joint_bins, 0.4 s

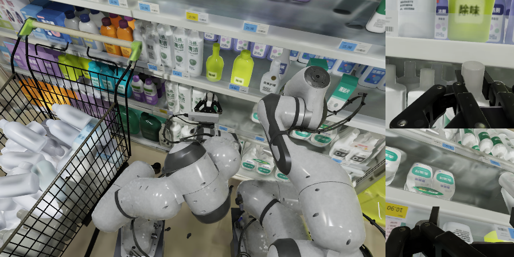R joints -4 -62 -6 -160 -2 126 -8, 351 -304 402, 47 -1 -88, 0 100 -1, 88. L joints 61 -43 -109 -143 128 122 -16, 532 -51 275, 97 -12 19, -14 -99 6, 28. Camera -311 16 1141, 60 1 -80, 2 -100 0

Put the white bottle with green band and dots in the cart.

128 128 128 128 128 128 128 254 71 130 160 96 114 130 134 0
